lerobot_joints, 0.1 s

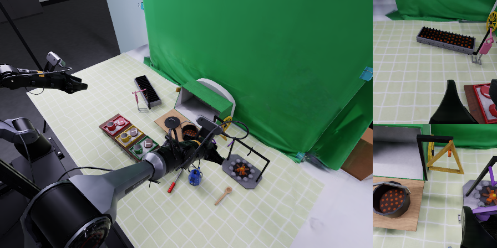R joints 11 95 -58 -12 10 15, 447 -225 151, 73 9 -68, 12 -99 0, 13. L joints 1 43 -29 1 25 -1, 251 305 216, 83 3 -56, 3 -100 0, 44. Camera 125 -444 698, 45 48 -75, 74 -68 0
{"right_j1.pos": 11.0, "right_j2.pos": 95.1, "right_j3.pos": -58.3, "right_j4.pos": -12.2, "right_j5.pos": 10.4, "right_j6.pos": 14.6, "right_grip.pos": 13, "left_j1.pos": 1.3, "left_j2.pos": 42.5, "left_j3.pos": -28.8, "left_j4.pos": 1.4, "left_j5.pos": 25.0, "left_j6.pos": -1.3, "left_grip.pos": 44}

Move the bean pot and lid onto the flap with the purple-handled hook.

{"right_j1.pos": 8.3, "right_j2.pos": 97.4, "right_j3.pos": -58.8, "right_j4.pos": -14.8, "right_j5.pos": 9.8, "right_j6.pos": 17.3, "right_grip.pos": 0, "left_j1.pos": 2.5, "left_j2.pos": 43.1, "left_j3.pos": -28.9, "left_j4.pos": -1.4, "left_j5.pos": 25.2, "left_j6.pos": 2.2, "left_grip.pos": 44}
